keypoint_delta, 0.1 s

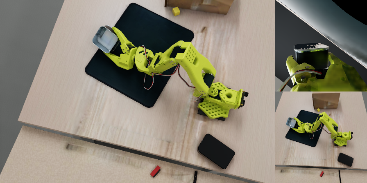R -88 783 401, -88 19 44, -25 60 -76, 66. Camera 825, 0 95 32, 100 0 0

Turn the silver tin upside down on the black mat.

R512493495485489475517512530
